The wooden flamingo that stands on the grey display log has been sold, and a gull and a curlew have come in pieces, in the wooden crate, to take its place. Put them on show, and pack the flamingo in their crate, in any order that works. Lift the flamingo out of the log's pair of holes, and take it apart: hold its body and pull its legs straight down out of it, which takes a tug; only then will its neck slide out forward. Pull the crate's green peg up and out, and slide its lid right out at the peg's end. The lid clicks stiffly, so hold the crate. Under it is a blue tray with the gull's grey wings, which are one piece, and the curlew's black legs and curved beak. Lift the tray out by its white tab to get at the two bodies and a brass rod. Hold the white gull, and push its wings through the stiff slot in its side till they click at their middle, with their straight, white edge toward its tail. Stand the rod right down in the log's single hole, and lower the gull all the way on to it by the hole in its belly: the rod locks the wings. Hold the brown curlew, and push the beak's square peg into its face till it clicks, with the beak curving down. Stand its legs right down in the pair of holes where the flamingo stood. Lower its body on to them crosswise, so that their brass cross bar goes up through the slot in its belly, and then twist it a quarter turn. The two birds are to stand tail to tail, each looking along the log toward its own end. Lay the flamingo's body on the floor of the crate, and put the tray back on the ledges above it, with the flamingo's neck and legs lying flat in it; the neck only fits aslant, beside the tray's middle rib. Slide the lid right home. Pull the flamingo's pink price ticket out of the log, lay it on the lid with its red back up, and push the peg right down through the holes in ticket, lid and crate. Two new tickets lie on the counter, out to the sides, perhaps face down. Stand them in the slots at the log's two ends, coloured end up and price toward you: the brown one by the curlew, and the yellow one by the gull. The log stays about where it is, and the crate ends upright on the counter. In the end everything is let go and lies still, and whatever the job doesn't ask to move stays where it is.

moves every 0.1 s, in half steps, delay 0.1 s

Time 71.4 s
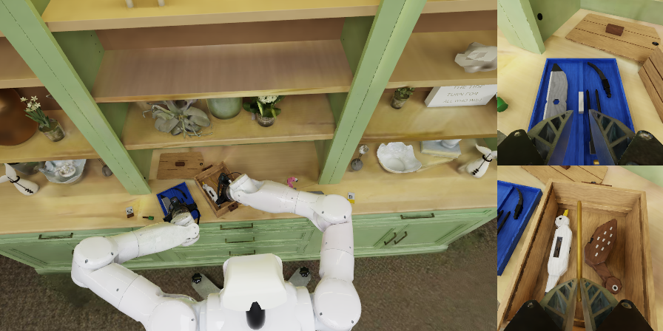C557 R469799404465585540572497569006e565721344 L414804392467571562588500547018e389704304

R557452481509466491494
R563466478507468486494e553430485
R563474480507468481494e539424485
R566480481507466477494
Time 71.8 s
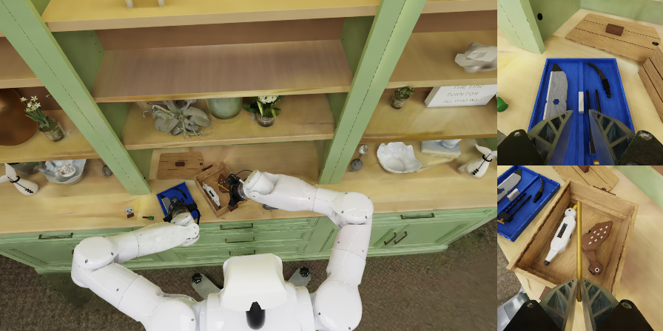C557 R479790400462585536553489584006e577710341 L414804392467571562588500547018e389704304

R569484482505468478494
R565486479505468478494
R565486479505468478494e516426477
R563486478505468478494e511422475
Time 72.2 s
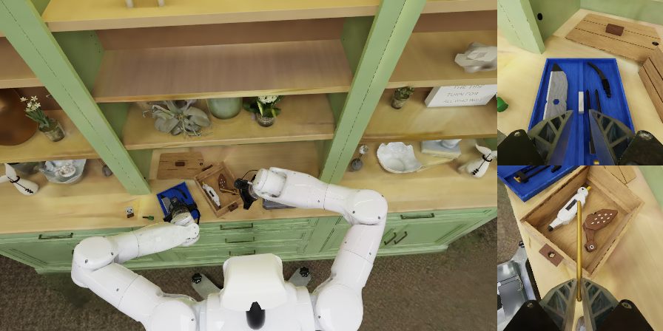C557 R492787395467589531529479593006e583699338 L414804392467571562588500547018e389704304

R570484484507468477494
R568486480505468478494
R565486479505468478494
R565486479505468478494
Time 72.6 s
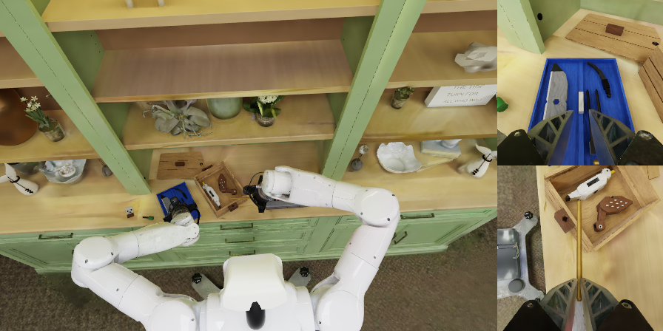C557 R504784391475593527502472596006e586686333 L414804392467571562588500547018e389704304

R565486479504468479494
R565486479504470479494
R563486480505470478494
R563486485507470477494
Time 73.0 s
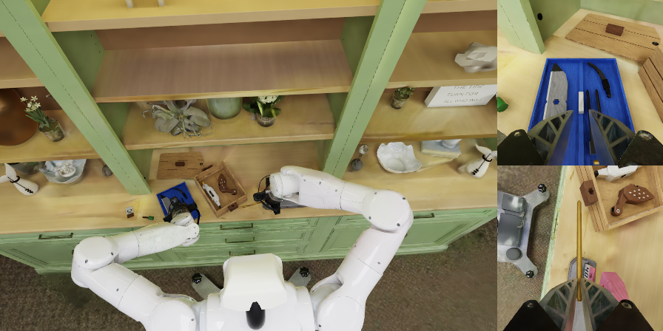C557 R517781387483595526475471592006e588678327 L414804392467571562588500547018e389704304

R565486488510472478494
R566488496512474477494
R566490501513476475494
R566490510516478473494
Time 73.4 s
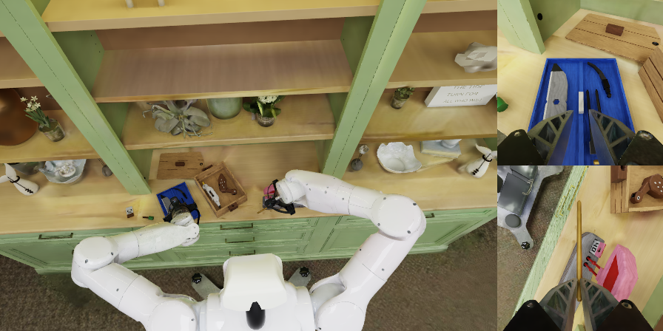C557 R530778386494595531452470583006e591673321 L414804392467571562588500547018e389704304

R564490515519480474494
R565490517519480474494
R566492516519480474494
R566492516519480474494e516494477
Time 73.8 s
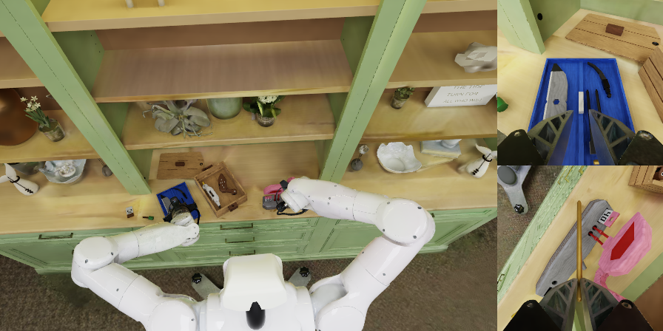C557 R543776391506589544435470569006e592668316 L414804392467571562588500547018e389704304

R566492514518480472494e516496477
R565494512519482474494
R566494514519482474494
R542500505510490484494
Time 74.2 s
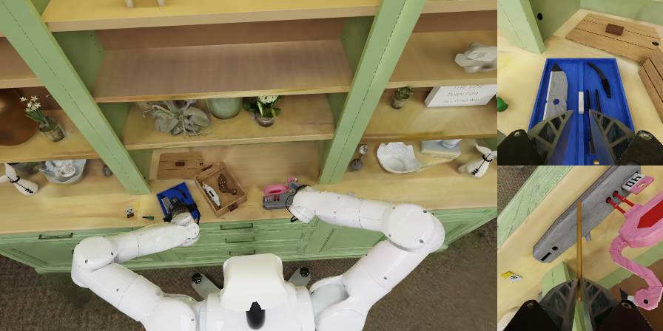C557 R555773395514579559420474554006e594667312 L414804392467571562588500547018e389704304

R537500505510490484494
R539496513515484480494
R535502504508488483494
R528506505510488482494
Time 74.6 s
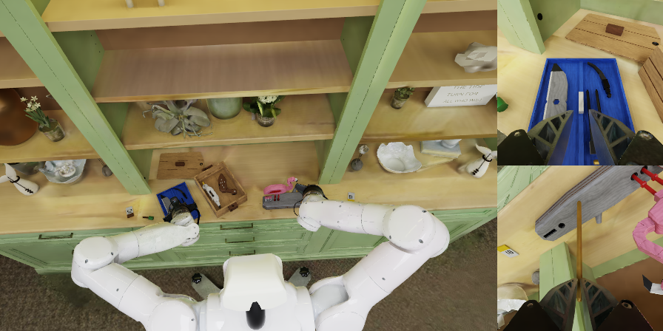C557 R563772398518571568413480544006e593665310 L414804392467571562588500547018e389704304

R524504513515486480494
R521514504508488483494
R514516502508488483494
R510512507510488484494
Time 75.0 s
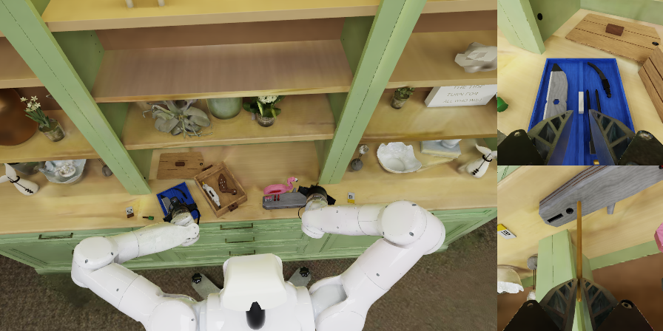C557 R566772401519562576407487534006e590664313 L414804392467571562588500547018e389704304

R508518503508488483494
R506514499504494489494
R504514500505494491494
R502512505508490488494
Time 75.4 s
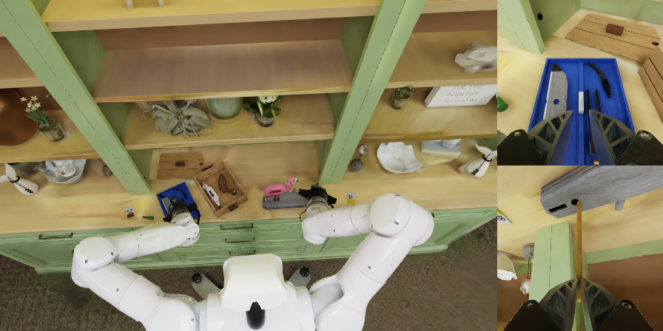C557 R567773402519555581404493527006e585664318 L414804392467571562588500547018e389704304

R503514501504492489494
R504512500503496492494e506516513
R503508503504496494494e511520510
R503508501
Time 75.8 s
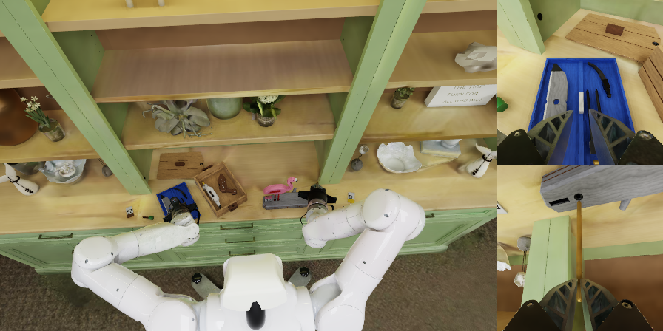C557 R567774403518550584402499522006e583666321 L414804392467571562588500547018e389704304

R502504499
hold
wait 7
R499502503
R499502503
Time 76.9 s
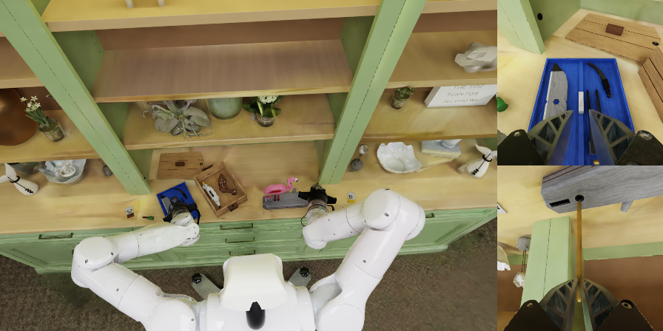C557 R567775403518550585402499521006e584668322 L414804392467571562588500547018e389704304

R498502505
R496502506e516516502
R496506506e521520502
R496510502
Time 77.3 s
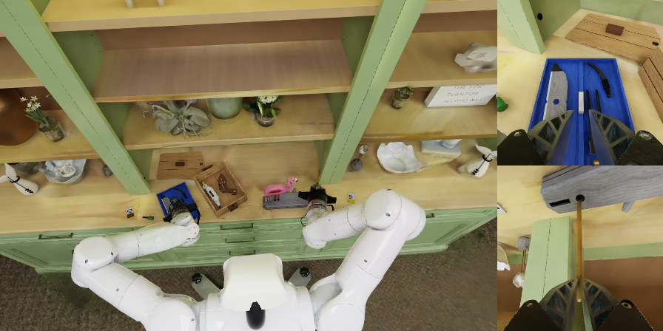C557 R568776404518550585402500521006e585669323 L414804392467571562588500547018e389704304

R496512502
R496510502
R496510502e520522504
R496512502e523526503
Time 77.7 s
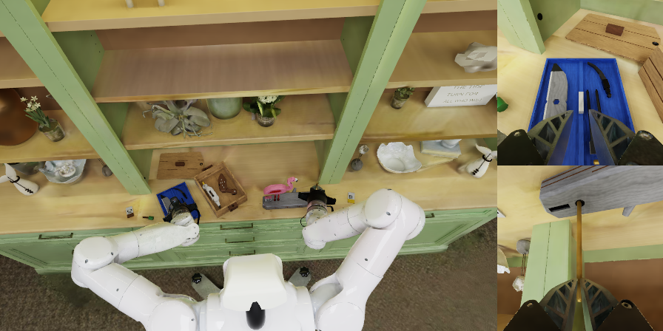C557 R567778404518550585402500521006e586672324 L414804392467571562588500547018e389704304

R500510500
R498510501
R498512501
R498512501e519526503
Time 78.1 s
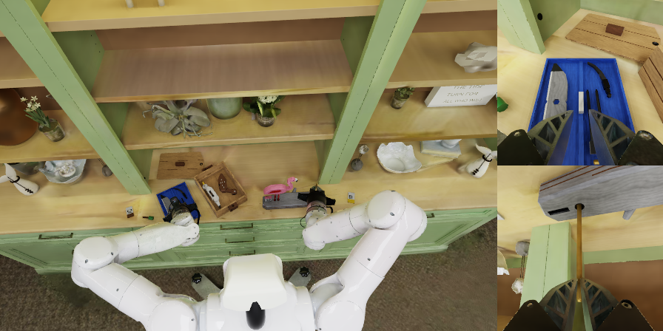C557 R568780404518550585402499521006e589675324 L414804392467571562588500547018e389704304

R498512501e524528500
R498514501
R498514501
R498512501
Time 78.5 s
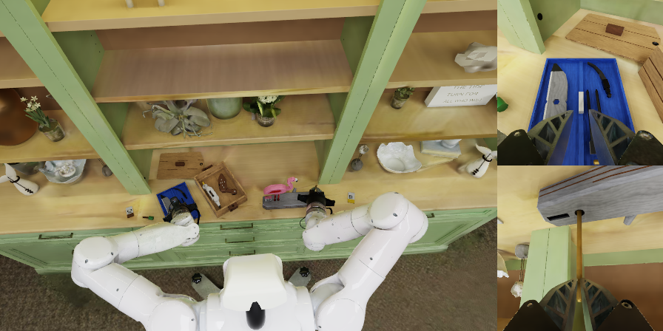C557 R568783404518550585402499521006e592680324 L414804392467571562588500547018e389704304

R496510502e519526498
R496506502e520522495
hold
hold
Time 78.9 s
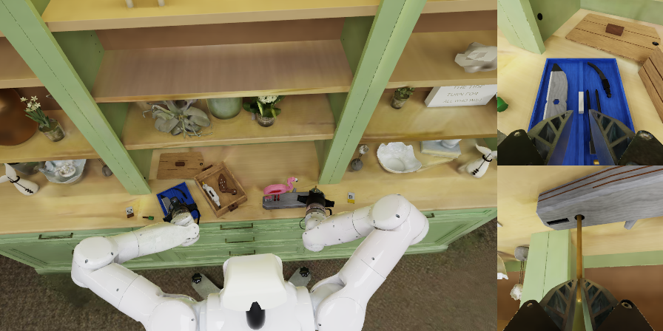C557 R567784404518550585402500521006e594682324 L414804392467571562588500547018e389704305

hold
R498498501502500499514 L507498501497508503500
R498498501502500499514 L512494503493514508500
R498500501500500500511e516512493 L516490506489520509500
Re521514488 L519488509488524512500
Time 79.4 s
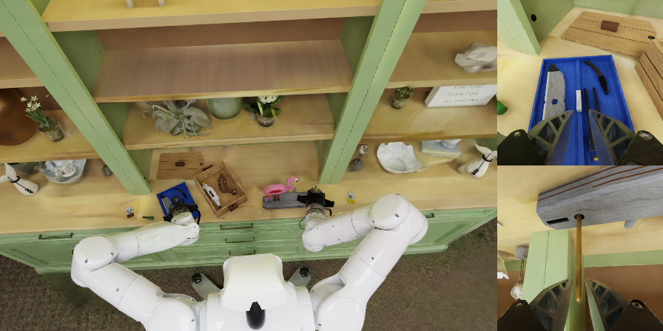C557 R567784404518549585402500521018e594682325 L416804392468572562591505541018e389703305

R499494487 L520488511487528515500
R494486476 L523488512485530516500
R489480466500498504500 L521486512485530516500
R487478462499498507500e536498462 L521484512485530516500
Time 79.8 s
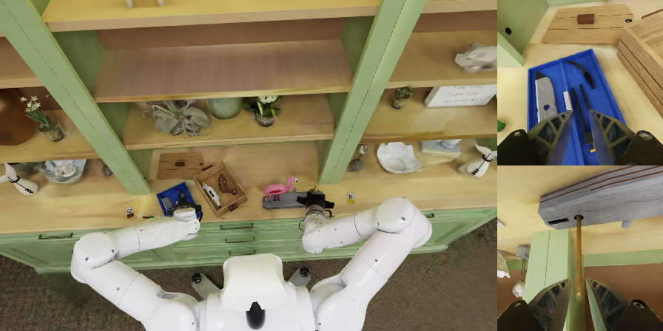C557 R566782401518550585402499521019e598683322 L420802393473576559596518520018e391699306

R482476464498498514500e550506447 L523484512485530516527
R478476466496498520500 L523484512485532516527e511486510
R474476477496498526500 L523486512485532516515e511486510
R471480485497498532500 L524484513486530513500
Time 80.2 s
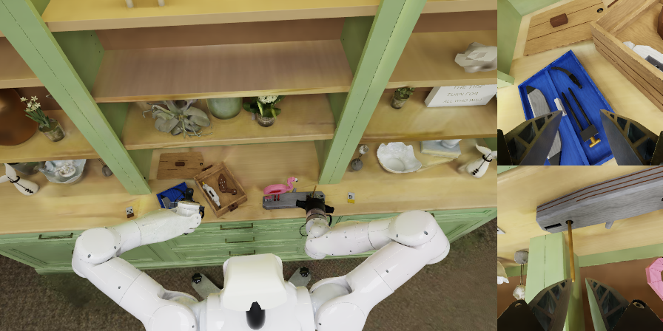C557 R562778394509554584403487520019e607685309 L425800394478581554595532492044e394695309

R471482493496496535500 L524484515485530516500
R470484496495496537500 L523484516485530516500
R471482500495498537500 L525484513485532516500
R471482500495498537500 L523484512485530516500
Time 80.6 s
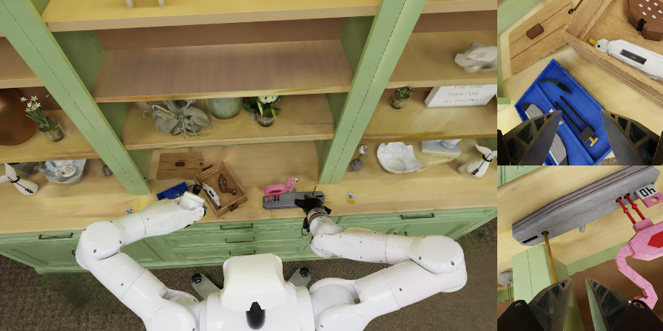C557 R555776392492558581409463518019e616690295 L430798396480585549586539467044e398691313

R472482502496496539500e518518448 L523486512485530516500
R474482501495496537500 L524486513485530516500
R477482502496498535500 L524486513485532516500
R475484503496498535500 L524484513485532516500
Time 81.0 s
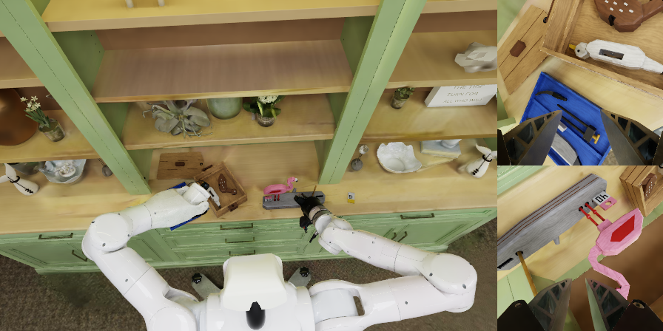C557 R549773392476557578420443517019e619692287 L433796396481588543574542447044e403687316

R476488500494496536500 L523484512485530516500e555458526
R478488499494496536500e497484493 L525484513485530516500e569450526
R478488499494498536500 L519482513487532519500
R475490498494498536500 L518484511486532517500
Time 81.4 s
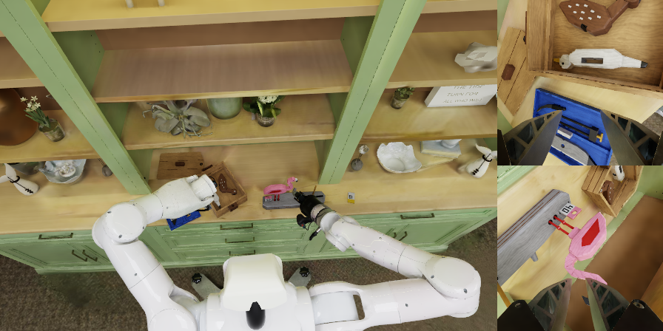C557 R542770392459552575438424518019e619691284 L439793398481591537555541427044e413680321

R475488498494496536500 L520488511483530516500
R475488498492496536500 L520486511484530518500e587460518
R477484497491498535500 L523486512486532517500e594460515
R476482495490500535500e500504504 L515482513485532520500
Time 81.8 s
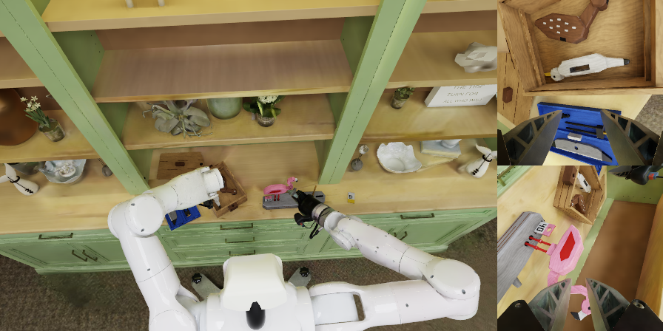C557 R536767391444542571459411521019e619693284 L444792399479593531533536413044e426674324

R475476494488500536500e498500505 L517484512484530518500
R476476491487500534500 L521486512486530517500
R477472493487500534500 L520486511486532517500
R476472491487500534500 L522488510483532516500
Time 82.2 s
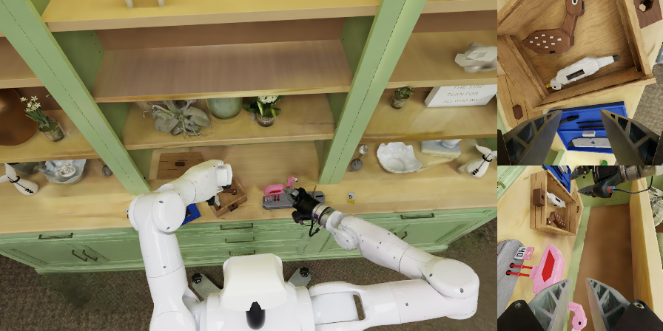C557 R530762389433532567486406530019e620694284 L448789401473593525505527404044e442671327

R477470493486502533500 L520486511483530516500
R476472491486502533500 L520488511484530518500
R479476492490500526500e498500505 L522488510486532517500
R483482492492500521500e499498507 L524488509485532516500
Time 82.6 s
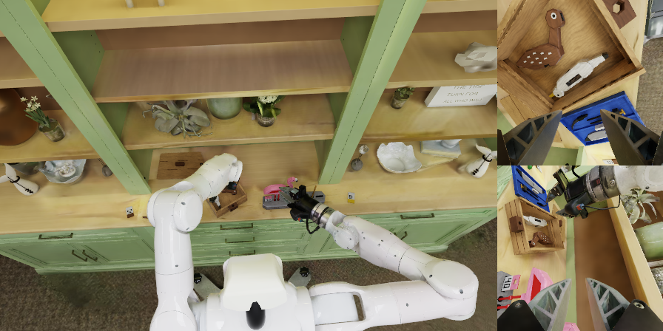C557 R526756388428523566505408538019e620696284 L452786402468593520483516403044e451672328

R489488494493500514500 L521488508483530516500
R491492495495500509500 L522488510484530518500
R494494496 L522494510484532518500
R497496497 L521500508485532516500
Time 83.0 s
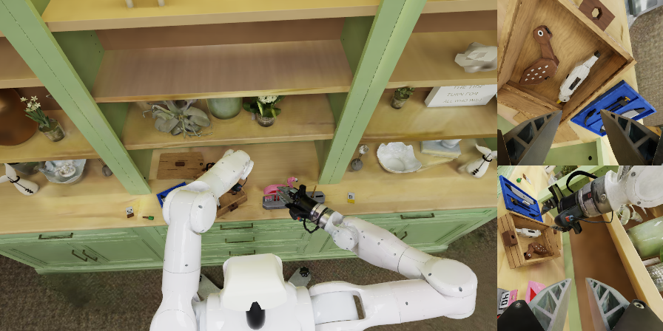C557 R524755387426519565513410542019e620696285 L456784404462591517461501408044e459675329

L514516507484532514500e513530514
L510530508484532514500e506538519
L511548504485528511500
L508548503488524508500
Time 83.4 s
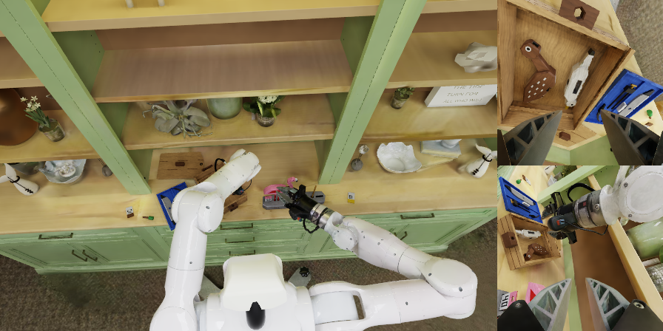C557 R524754386426519565514410542019e620696285 L458788405456588517442486420044e463681332

L503540501492520506500
L499530503494514505500
L500528500495512504500e488524512
L500524500497510503500e483522512
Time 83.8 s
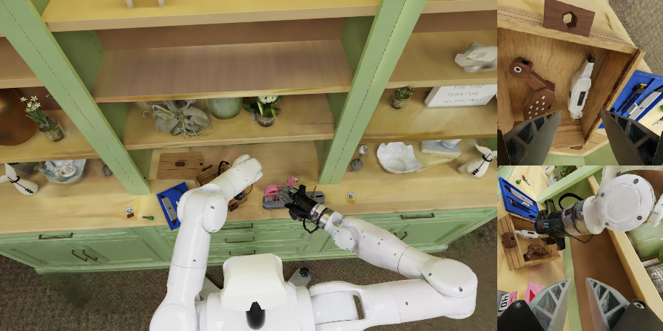C557 R524754386426519565514410542019e620696285 L459795406455587518432479429044e464686334

L503522497496506500500
L501516497496504502500
L500510500
L500510500498504501500
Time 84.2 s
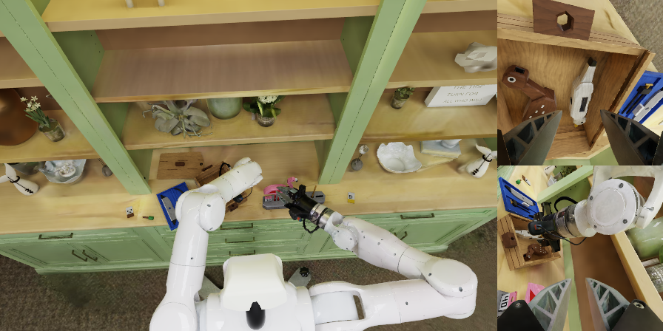C557 R524754386426519565514410542019e620696285 L459799406454587518430477432044e463689335

L501512502496506502500
L501514502496506502500
L500508500e487512506
Le485506505
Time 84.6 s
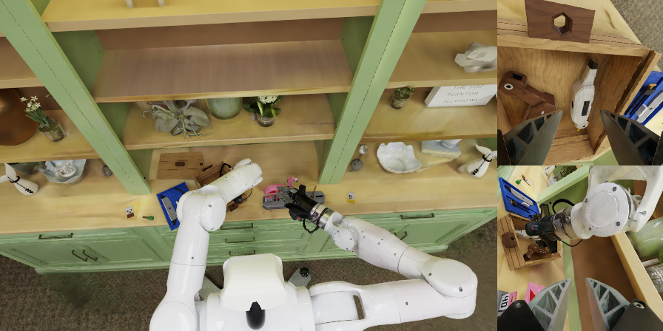C557 R524754386426519565514410542019e620696285 L458801406454587518428475435044e463691336

L504502498
hold
hold
hold
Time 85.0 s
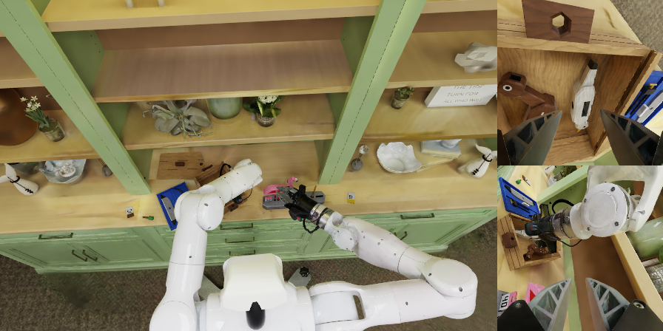C557 R524754386426519565514410542019e620696285 L459801406454587518428475435044e461692336

hold
L494508501500500500493
L488518503500500500493
L482530504
L478534505499500498500
L476538504
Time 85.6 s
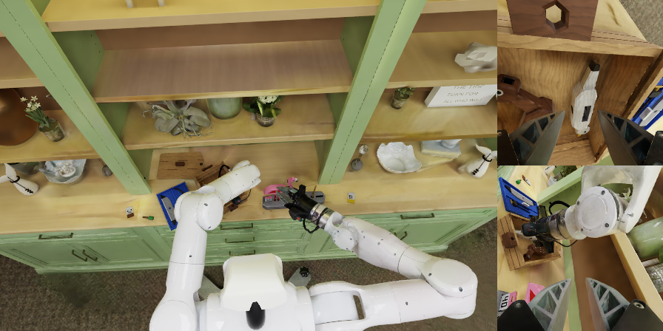C557 R524754386426519565514410542019e620696285 L457805407455587518427476436037e460694337

L475536507
L480532505
L485526505e485526507
L490516502e486520504
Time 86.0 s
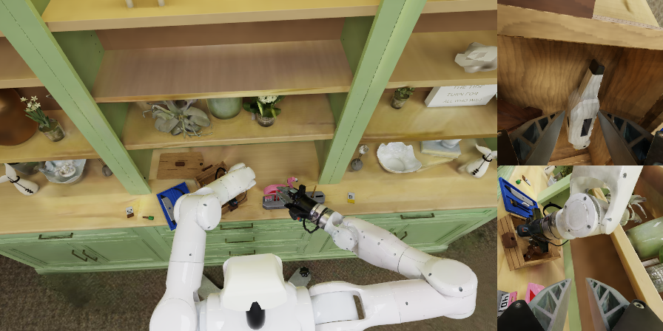C557 R524754386426519565514410542019e620696285 L453812408455587518427476436037e459699338

L496512500
L498504501500498500462
L500502500500498500462
L502500499500500500466
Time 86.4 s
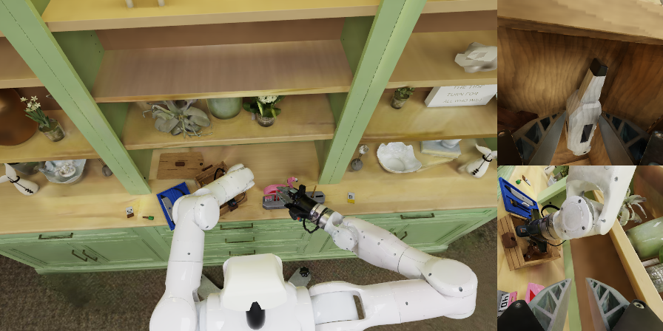C557 R524754386426519565514410542019e620696285 L451814408455587517428476435034e457701339

L502500499500500500466
L502500499500500500466
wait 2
L502490499
L502480499
L501460502
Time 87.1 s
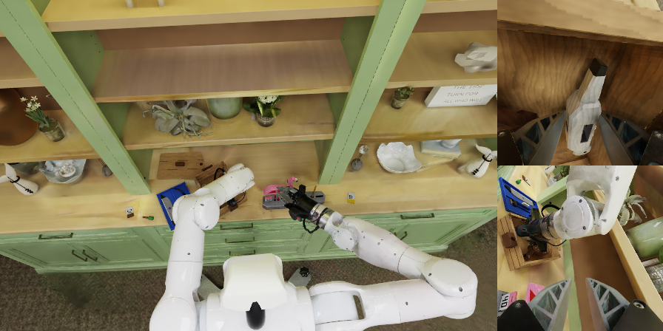C557 R524754386426519565514410542019e620696285 L452812408455587517428475435034e457699339

L498444501
L499436503
L499434503
L500450500
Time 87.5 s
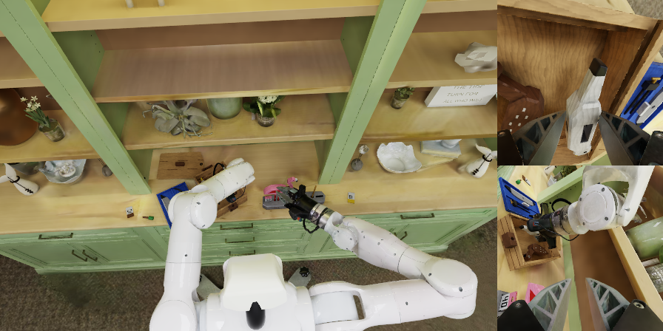C557 R524754386426519565514410542019e620696285 L452800408455587517428475435034e456693337

L500466500
L499486498
L498494501
hold
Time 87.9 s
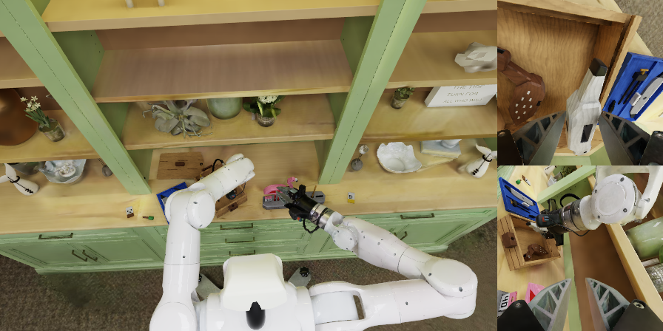C557 R524754386426519565514410542019e620696285 L452796408455587518428476435034e455688336

hold
R490504502496496495500 L495492494500508500490
R480508505490490492500 L492486486503518501490
R474504510487488486500 L488478479503524503490
R472502511486486484500 L484474474504526505490
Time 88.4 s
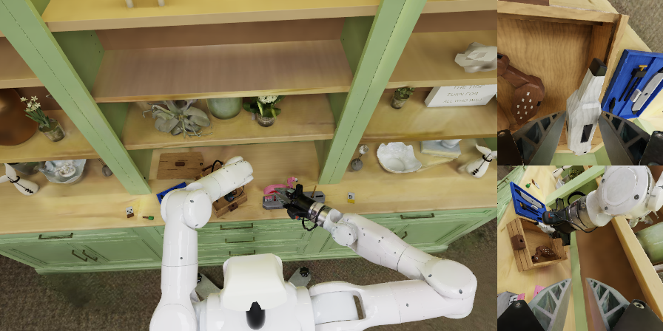C557 R521757386424527560507413548019e620701285 L451795407456587522423476441034e453683334

R464500512484484483525 L481470473505530506490
R462498517481484482525 L482470471505534506490
R456490520481482482515e452672568 L491472471505536506490
R448486521481480482500e439614602 L498474472506534508490
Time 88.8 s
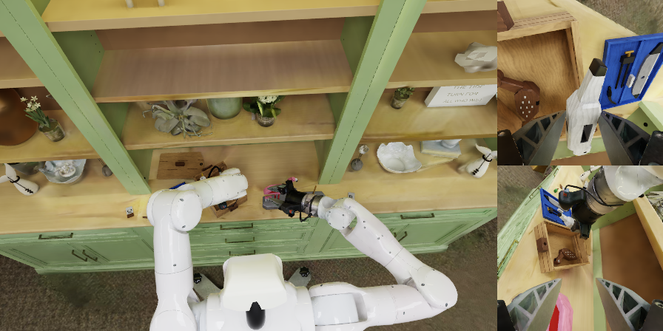C557 R514762386424549542485423562044e617727291 L449788401460584537411474463034e449671327

R447488519483480481500 L509478476505534511490
R453496517482482480500 L517482479505534511490e494472476
R454500514480482480500 L528486483505534511490e501478482
R454504514480480480500 L538488483504534509490
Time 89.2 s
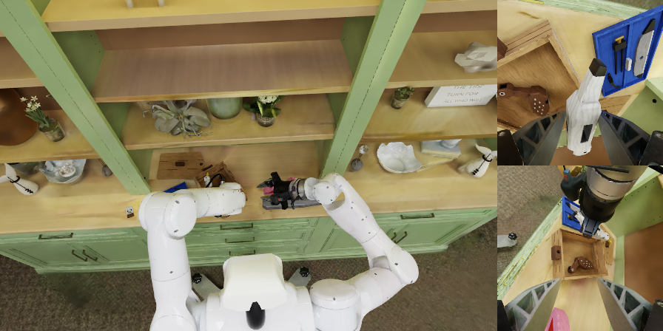C557 R506762388427563526468435568044e606739309 L451785398464580548407469481034e448664322

R458506514480482480500 L542488486505536511490
R459506512480484480500 L542488486506536513490
R467504510484486483500e449454567 L541490484504536514490
R472504511487488486500e462450552 L541488484504536514490
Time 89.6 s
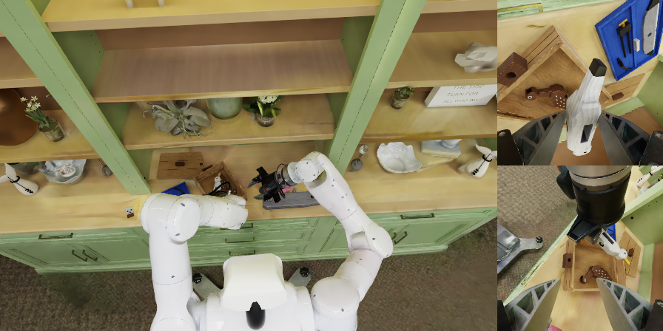C557 R497764389434575506450451571044e592737327 L460782395471575559408462503034e451661319

R486506508491494489500 L540488486506536513490
R488502503495496494500 L540488486505534511490e511488486
R495502502 L539490485503534512490e509490487
Re507470506 L539488485505534511490
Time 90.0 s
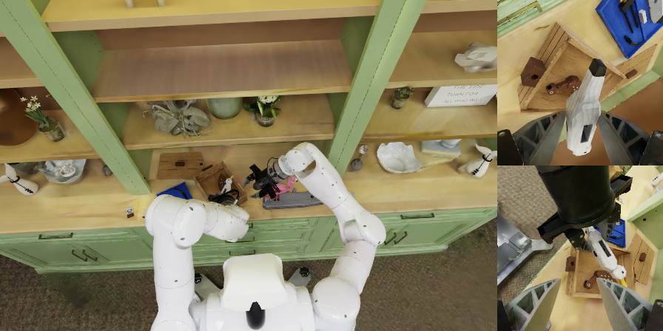C557 R494765390439579499444458572044e587731333 L468780393481571568415453525034e456658316

Re514466502 L539488485506536513490
R509502505 L535490484506534513490
L520494491503520507490
L514496492501516506490
